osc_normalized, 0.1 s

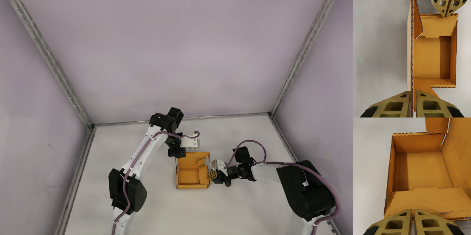R 331 -92 53, 9 88 -47, 99 -10 0, 0. L 395 28 171, -1 -36 -93, -100 5 -1, 1. Camera -41 63 884, 68 -2 -73, -7 -100 -3

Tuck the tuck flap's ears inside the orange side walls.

[0.000, 0.000, 0.000, 0.000, 0.008, 0.000, 1.00, 0.002, 0.000, 0.002, 0.001, 0.006, 0.001, 1.00]
